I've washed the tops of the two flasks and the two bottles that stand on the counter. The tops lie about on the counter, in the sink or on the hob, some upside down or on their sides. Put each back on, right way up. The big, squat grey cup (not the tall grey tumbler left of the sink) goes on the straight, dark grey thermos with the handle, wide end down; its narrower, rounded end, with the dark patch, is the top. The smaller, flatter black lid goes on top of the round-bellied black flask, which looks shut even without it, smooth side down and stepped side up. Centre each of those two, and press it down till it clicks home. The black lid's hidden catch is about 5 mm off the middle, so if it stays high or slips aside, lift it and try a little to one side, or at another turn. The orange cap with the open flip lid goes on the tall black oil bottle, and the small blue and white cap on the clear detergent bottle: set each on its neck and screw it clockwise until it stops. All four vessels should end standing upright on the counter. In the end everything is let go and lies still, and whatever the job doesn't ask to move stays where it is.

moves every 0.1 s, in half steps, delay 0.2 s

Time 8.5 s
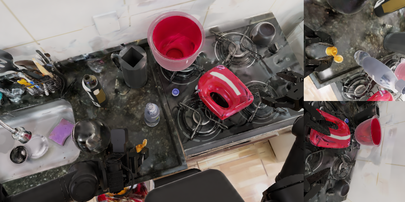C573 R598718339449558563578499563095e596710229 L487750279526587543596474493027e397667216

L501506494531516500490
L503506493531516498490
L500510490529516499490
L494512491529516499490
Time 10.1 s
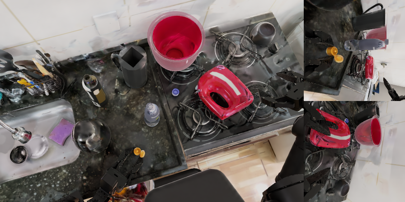C573 R598718339449558563578499563095e596710229 L485756278554535577582500443027e398674197

L502514498
L500512498
L502512498
L502512498
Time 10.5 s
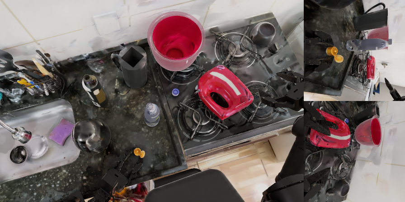C573 R598718339449558563578499563095e596710229 L485758278554535577582500443027e399676198

L502510498
L502508498
L502504498
hold
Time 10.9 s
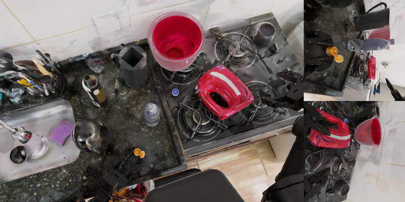C573 R598718339449558563578499563095e596710229 L485760278554536577582500443027e400677198

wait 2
L502502500502502500534
L502502500502502500534
L502502500500500500531
L502500500500500500515
